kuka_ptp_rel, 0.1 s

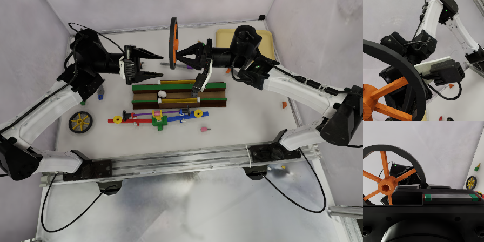R joints 44 82 68 14 -38 -104, 251 -20 391, 15 99 0, 23 -4 -97, 9. L joints -40 81 71 9 61 44, 202 42 411, -18 -98 -1, -71 14 -69, 43. Camera -145 5 885, 36 -2 -93, -9 -100 -2

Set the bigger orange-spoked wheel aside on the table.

R: PTP_REL {A1 -0.02, A2 0.03, A3 0.02, A4 0.09, A5 -0.39, A6 0.00}
R: GRIP(0.0)
L: PTP_REL {A1 -0.66, A2 0.43, A3 0.35, A4 0.05, A5 -0.70, A6 0.00}
L: GRIP(43.7)
